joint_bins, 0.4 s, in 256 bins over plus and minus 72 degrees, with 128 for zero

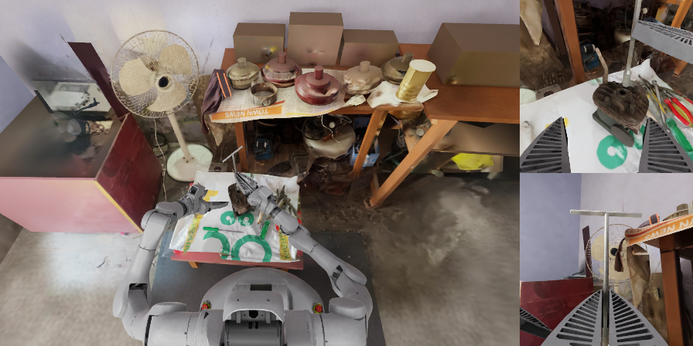R joints -19 -29 -57 -81 43 23 5, 672 113 317, 68 70 21, 72 -69 -1, 7. L joints 38 45 -3 -121 -37 73 -25, 608 222 225, 65 -41 -64, -54 -84 0, 119. Camera -93 -32 1290, 63 3 -78, 1 -100 -3

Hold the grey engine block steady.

129 143 129 146 121 132 130 0 128 128 128 128 128 128 128 253
